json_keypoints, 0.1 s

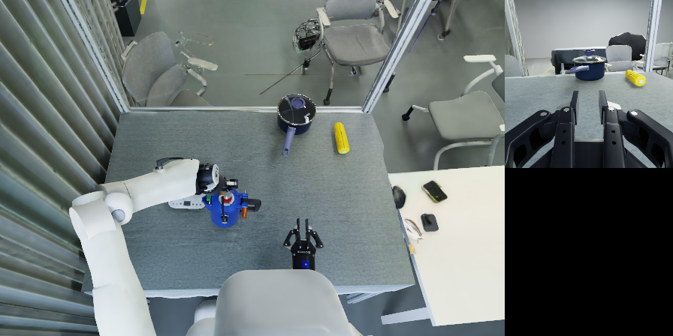R 410 -186 132, 100 -7 7, -6 -100 -4, 27. L 479 83 274, 27 -19 -94, 6 98 -19, 20. Camera 45 15 1211, 48 -3 -88, -3 -100 1
{"right": {"points": [290.3, -177.8, 124.0, 411.2, -162.3, 133.2, 408.3, -209.0, 131.4]}, "left": {"points": [447.7, 106.7, 387.3, 480.7, 102.7, 270.3, 478.3, 63.8, 277.7]}}

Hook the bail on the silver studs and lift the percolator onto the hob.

{"right": {"points": [290.4, -177.7, 124.2, 411.3, -162.5, 133.2, 408.4, -208.7, 131.5]}, "left": {"points": [450.0, 105.7, 394.0, 484.9, 91.1, 279.7, 483.7, 71.5, 283.5]}}
